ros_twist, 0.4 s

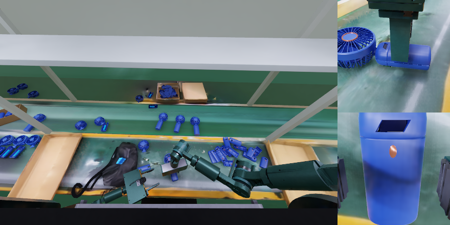R 245 -29 49, 0 0 -100, 27 -96 0, 57. L 204 88 115, 42 -87 -27, -90 -43 -1, 80. Base. Camera 60 0 893, 64 0 -77, 0 -100 0

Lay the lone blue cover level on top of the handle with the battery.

right_twist: {linear: {x: -0.009, y: -0.080, z: 0.146}, angular: {x: 0.01, y: -0.01, z: 0.00}}
right_gripper: {position: 0.055}
left_twist: {linear: {x: 0.000, y: 0.000, z: 0.000}, angular: {x: 0.00, y: 0.00, z: 0.00}}
left_gripper: {position: 0.080}
cmd_vel: {linear: {x: 0.000, y: 0.000}, angular: {z: 0.000}}
